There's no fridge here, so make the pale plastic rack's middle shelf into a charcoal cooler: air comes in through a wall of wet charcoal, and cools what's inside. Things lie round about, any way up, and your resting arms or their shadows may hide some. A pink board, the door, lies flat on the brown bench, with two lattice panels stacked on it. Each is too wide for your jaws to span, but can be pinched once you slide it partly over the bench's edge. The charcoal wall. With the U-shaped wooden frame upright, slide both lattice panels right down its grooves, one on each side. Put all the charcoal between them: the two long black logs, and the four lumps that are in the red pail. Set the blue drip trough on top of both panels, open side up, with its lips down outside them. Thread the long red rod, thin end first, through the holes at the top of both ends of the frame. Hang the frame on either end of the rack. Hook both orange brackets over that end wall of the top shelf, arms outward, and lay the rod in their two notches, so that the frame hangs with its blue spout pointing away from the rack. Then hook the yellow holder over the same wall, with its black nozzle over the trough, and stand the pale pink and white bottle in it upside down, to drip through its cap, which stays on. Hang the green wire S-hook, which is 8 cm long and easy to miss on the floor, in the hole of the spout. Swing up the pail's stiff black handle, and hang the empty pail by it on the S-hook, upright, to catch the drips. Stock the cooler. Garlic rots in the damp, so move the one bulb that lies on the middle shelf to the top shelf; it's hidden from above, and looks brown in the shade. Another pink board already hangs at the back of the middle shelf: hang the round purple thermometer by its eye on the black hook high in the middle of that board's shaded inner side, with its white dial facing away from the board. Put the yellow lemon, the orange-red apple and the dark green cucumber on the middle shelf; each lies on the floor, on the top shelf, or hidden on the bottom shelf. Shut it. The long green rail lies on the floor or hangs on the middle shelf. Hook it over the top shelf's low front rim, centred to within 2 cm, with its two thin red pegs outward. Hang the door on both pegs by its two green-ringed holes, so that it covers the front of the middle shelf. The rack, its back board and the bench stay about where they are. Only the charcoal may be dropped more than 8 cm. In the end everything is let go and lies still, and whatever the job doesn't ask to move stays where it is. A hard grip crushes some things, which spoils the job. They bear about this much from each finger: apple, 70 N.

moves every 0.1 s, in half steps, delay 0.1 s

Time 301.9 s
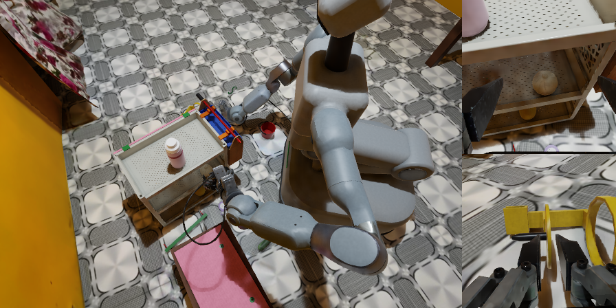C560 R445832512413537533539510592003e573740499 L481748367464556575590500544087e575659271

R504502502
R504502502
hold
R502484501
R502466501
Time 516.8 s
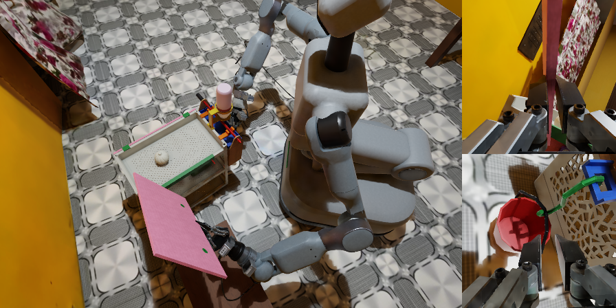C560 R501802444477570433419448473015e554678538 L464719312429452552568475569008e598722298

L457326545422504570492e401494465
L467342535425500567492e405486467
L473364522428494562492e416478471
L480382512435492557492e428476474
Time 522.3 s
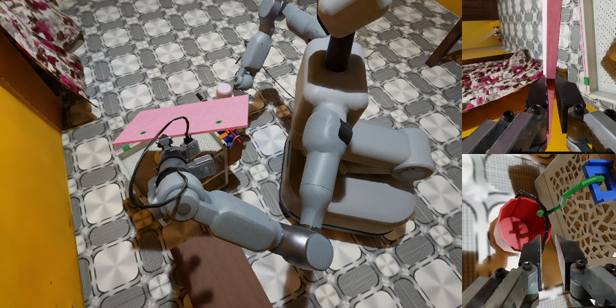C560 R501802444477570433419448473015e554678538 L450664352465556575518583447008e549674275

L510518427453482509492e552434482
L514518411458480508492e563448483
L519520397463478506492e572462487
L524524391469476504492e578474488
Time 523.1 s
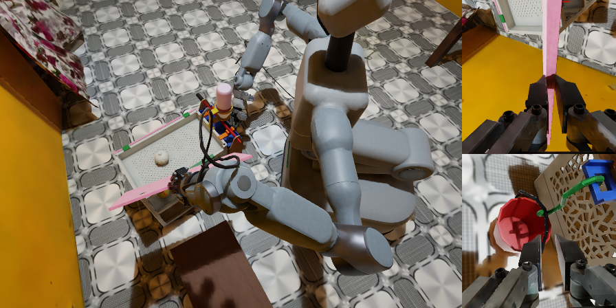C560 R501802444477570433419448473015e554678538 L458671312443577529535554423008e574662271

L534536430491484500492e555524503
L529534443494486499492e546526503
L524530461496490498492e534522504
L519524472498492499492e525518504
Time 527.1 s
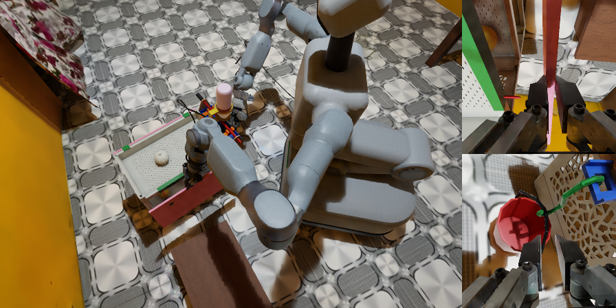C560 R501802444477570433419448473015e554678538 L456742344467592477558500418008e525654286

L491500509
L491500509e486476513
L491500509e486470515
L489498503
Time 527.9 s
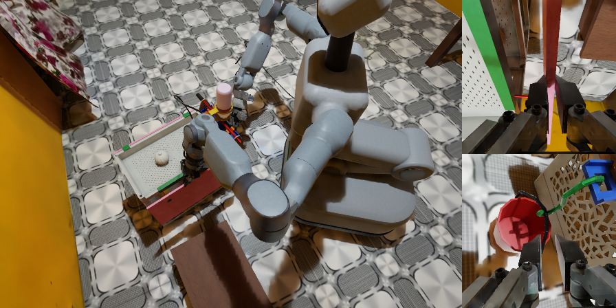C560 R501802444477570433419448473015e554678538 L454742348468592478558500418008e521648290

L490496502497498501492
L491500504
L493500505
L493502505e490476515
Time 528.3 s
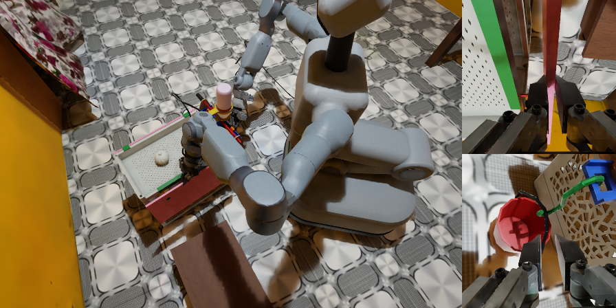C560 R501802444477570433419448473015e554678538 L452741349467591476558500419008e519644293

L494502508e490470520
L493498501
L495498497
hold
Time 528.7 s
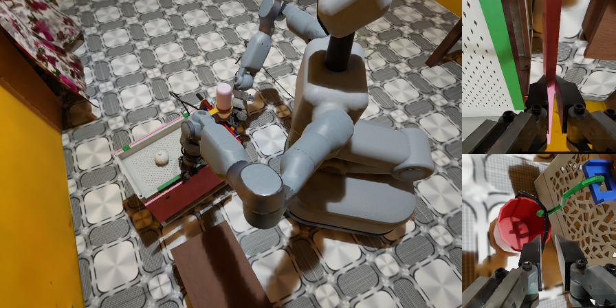C560 R501802444477570433419448473015e554678538 L452742350467591476558499419008e517641295

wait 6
L498500504
L496502507
L495502509
L496502507e491478518
L495502509e490472520
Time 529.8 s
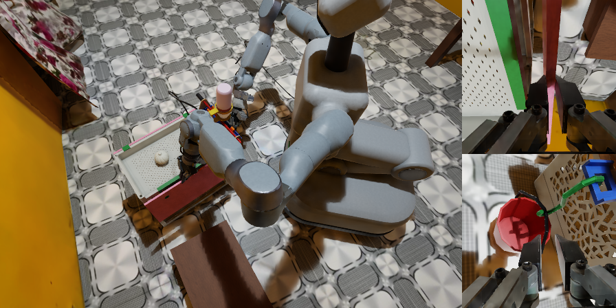C560 R501802444477570433419448473015e554678538 L450742352468592477558500419008e516639297

L494498504
L494500504
L493500505
L495502506
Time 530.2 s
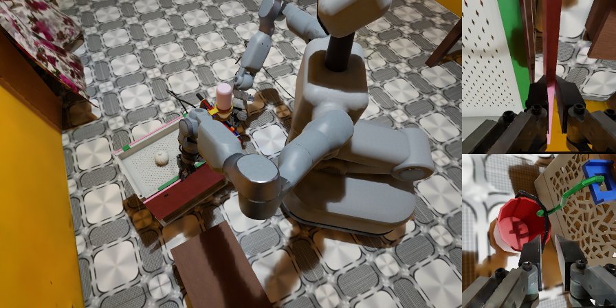C560 R501802444477570433419448473015e554678538 L449742353467592476558499419008e515636299

L495502509e491482518
L495502509e492478521
L492498503
L494500504
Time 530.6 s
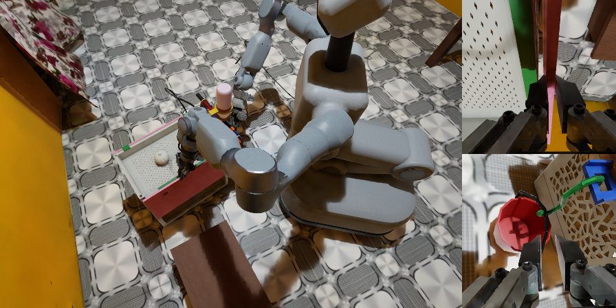C560 R501802444477570433419448473015e554678538 L448742354468592476558500419008e513634302

L495500506
L495502506
L494502508
L497502505e495488513
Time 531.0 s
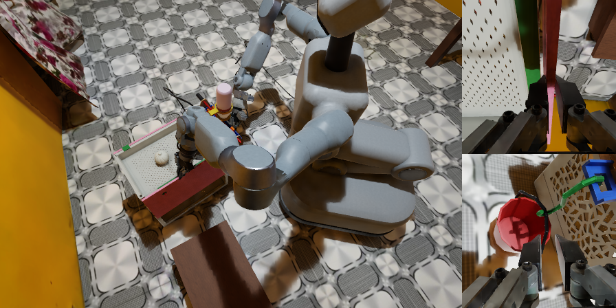C560 R501802444477570433419448473015e554678538 L447742355468592476558499419008e513633303

Le497488510
hold
hold
hold
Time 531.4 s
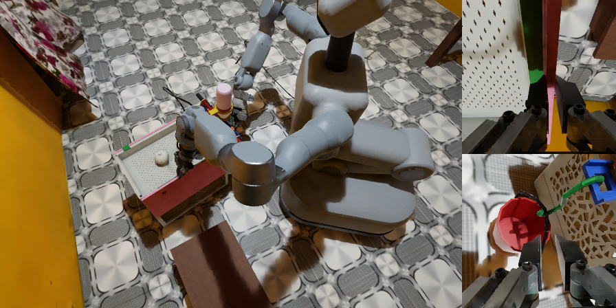C560 R501802444477570433419448473015e554678538 L447742356468592476558500419008e512632305

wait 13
L500500500499500502516
L500500500499500502516
L502500501500500500514
L502502501500500500505
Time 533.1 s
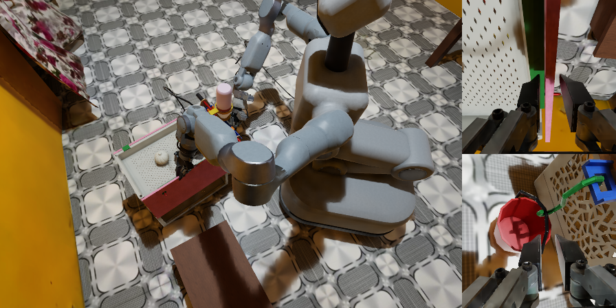C560 R501802444477570433419448473015e554678538 L447742356467591476558500419022e512632305

hold
hold
hold
R502494505 L505490503
R503488513 L509480505
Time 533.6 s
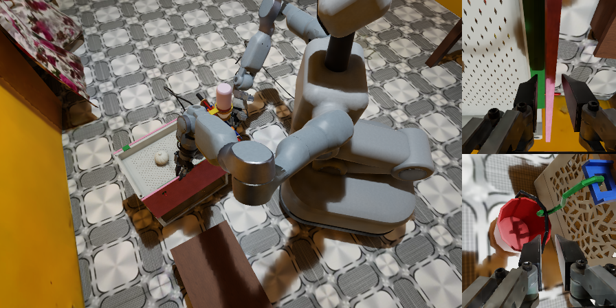C560 R501801445477570433419448474015e555678539 L447742356467591476558500419023e512631305

R505486516 L510472507
R506486514 L509470509
R505490507 L506480505
R504490506 L509484496505500503500e522484487
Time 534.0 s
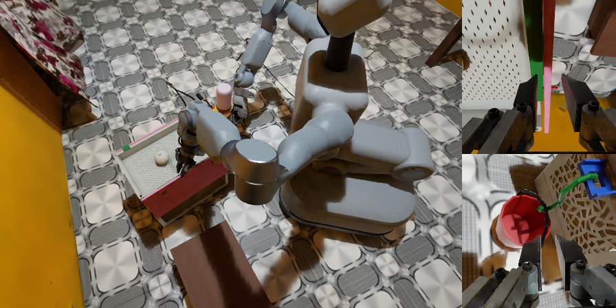C560 R502799448476570433419448474015e558676540 L449737357466591476558500419023e515629303

R504488509 L515486488509500505500e534488473
R505486512 L515484483507500504500
R506488510 L516486486507500504500
R504490509 L513486488506500505500
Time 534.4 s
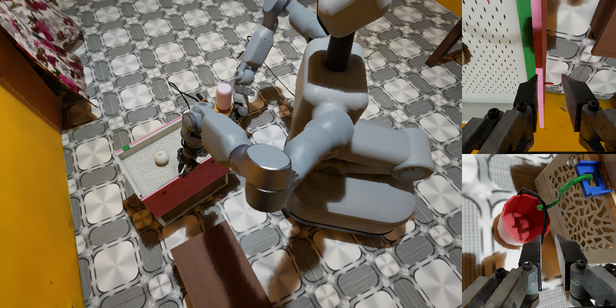C560 R503797450476570433419448474015e560674542 L451733354463591481558506419023e520628299

R503490508 L513490491507500504500
R502492505 L509494496
R503494504 L508494493504500502500
R505496503 L508494493504500502500
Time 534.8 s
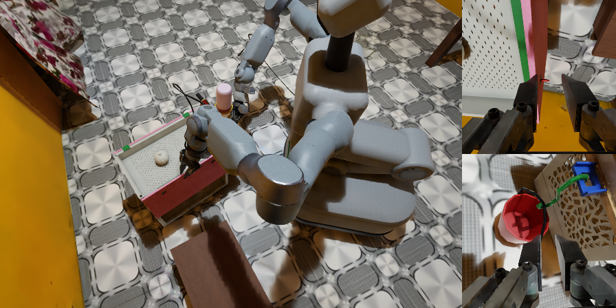C560 R503795451476570433419448474015e561673542 L453732353461591484558510419023e525630293

R503496504 L509494491505500503500e523502482
R503496504 L508494493
R503494504 L509494491504500502500
R503496504 L506496492
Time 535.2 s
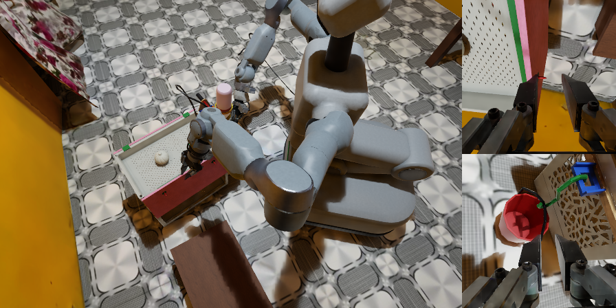C560 R503795452476570433419448474015e562672543 L455730351459590486558514419023e529630290

R504496502 L508496493504500502500
R503496504 L507494495
R503496504 L507496495504500502500
R501496503 L505496494
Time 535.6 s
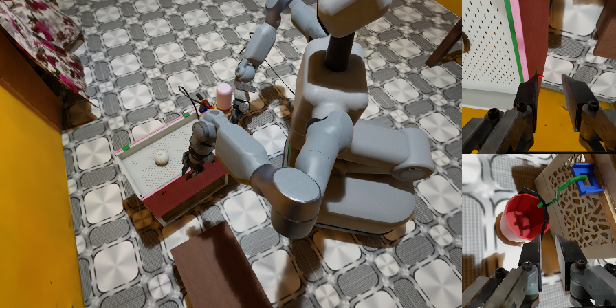C560 R504794452476570433419448474015e563672543 L455729350458590488557516420023e533633287

R504496502 L508498493504500502500
R504496502 L507496495
R504496502 L509496496504500500500
R501496503 L505494494504500502500
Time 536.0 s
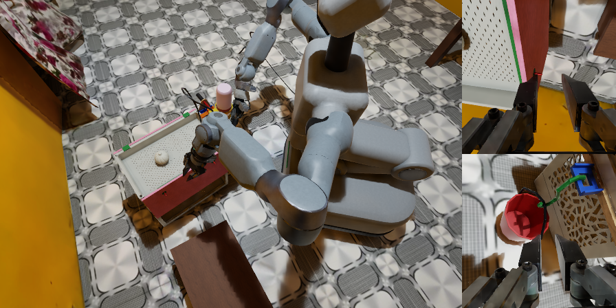C560 R504793453476570433419448474015e564672543 L457728349457590490557519420023e536635284

R501496503 L505496494504498502500
L505498498
hold
hold
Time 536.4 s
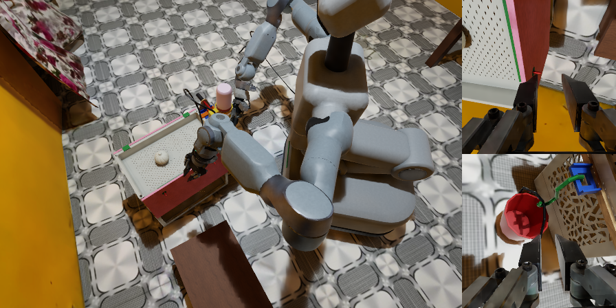C560 R504793453476570433419448474015e564671544 L457728348456589491557520421023e538637283

hold
hold
hold
hold
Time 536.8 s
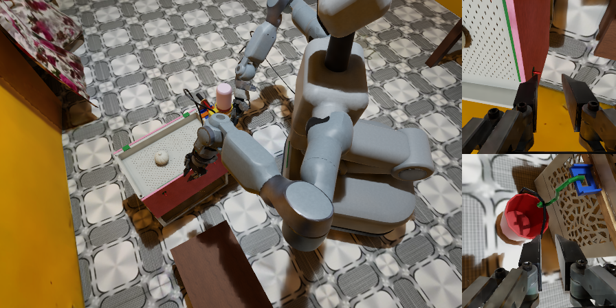C560 R504793453477570433419448473015e564671544 L457728348456589491558520421023e538637282

hold
hold
hold
hold
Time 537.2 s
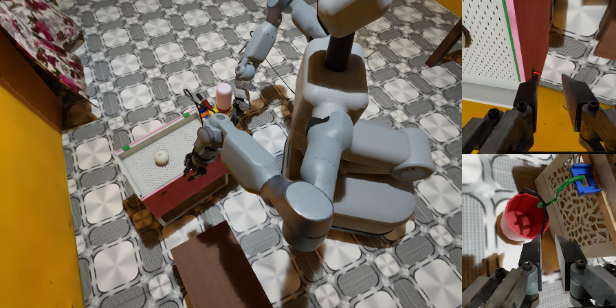C560 R504793453477570433419448473015e564671544 L457728348456589491558520421023e538637282

hold
hold
hold
hold
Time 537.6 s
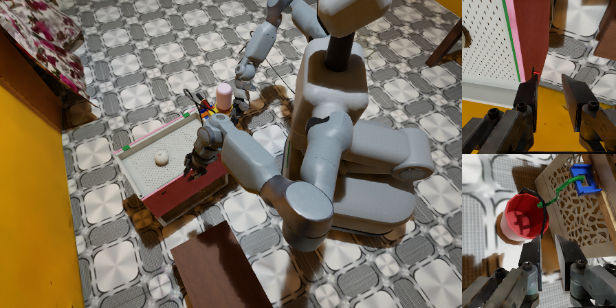C560 R504793453477570433419448473015e564671544 L457728348456589491558520421023e538637282

done
